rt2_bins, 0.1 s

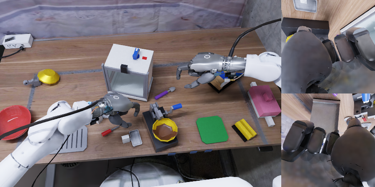R 503 -180 204, -2 50 -86, -75 -57 -32, 32, tips -33 -136 248, -31 -178 250, -9 -135 152, 11 -139 143, 32 -146 135. L 396 29 131, -14 -30 -94, 85 -52 4, 33, tips -22 146 241, -21 185 240, 0 141 147, 18 145 139, 35 150 128. Camera 36 32 885, 53 -5 -84, -10 -100 0

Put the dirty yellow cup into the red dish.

0 128 128 128 128 128 128 161 128 128 128 128 128 128 128 128 128 128 128 128 128 128 128 130 117 134 132 127 110 160 128 128 128 128 128 128 128 128 128 128 128 128 128 128 128
